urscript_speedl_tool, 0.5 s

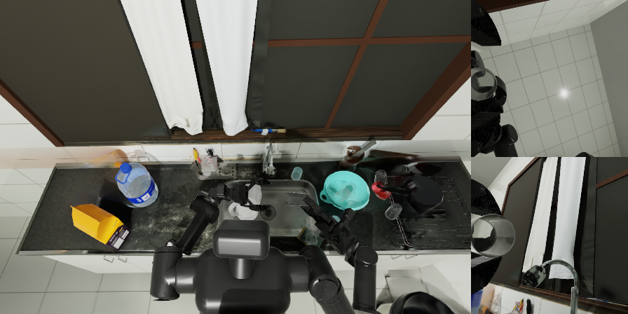R 270 1008 429, -68 -32 66, -16 94 29, 51. L 128 961 434, 95 -28 -16, -7 31 -95, 83. Camera 1321, -2 84 54, 100 2 0

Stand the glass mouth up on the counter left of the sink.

speedl(in_tool([-0.021, 0.005, 0.036, 0.17, 0.00, 0.12]), a=5) # right
rq_move(233) # right
speedl(in_tool([-0.015, -0.001, 0.023, 0.00, 0.00, 0.00]), a=5) # left
rq_move(53) # left
